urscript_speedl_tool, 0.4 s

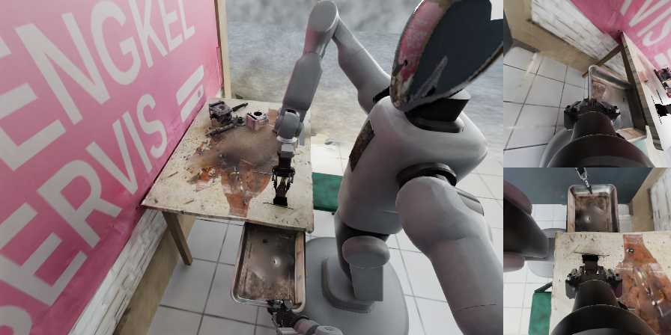R 126 759 649, -3 97 -22, -99 0 16, 40. L 56 870 257, -41 71 56, 12 -57 81, 12. Camera 803, 0 69 72, 100 0 0

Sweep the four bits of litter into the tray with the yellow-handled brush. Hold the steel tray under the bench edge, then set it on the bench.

speedl(in_tool([0.108, -0.002, 0.025, 0.00, 0.00, 0.00]), a=5) # right
rq_move(255) # right
speedl(in_tool([0.000, 0.000, 0.000, 0.00, 0.00, 0.00]), a=5) # left
rq_move(255) # left
